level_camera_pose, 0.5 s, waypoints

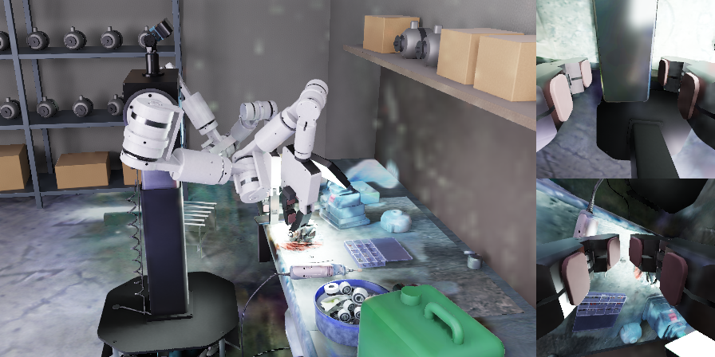R 82 740 1579, -6 93 35, -46 -34 82, 23. L 6 896 2001, -2 100 0, 23 1 -97, 102. Camera 914, 0 34 94, 100 0 0
R521685645494593535454466582023 L502724750498600500523501403102

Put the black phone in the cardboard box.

R520685645494593535454466582024 L495724749496600499524500403102
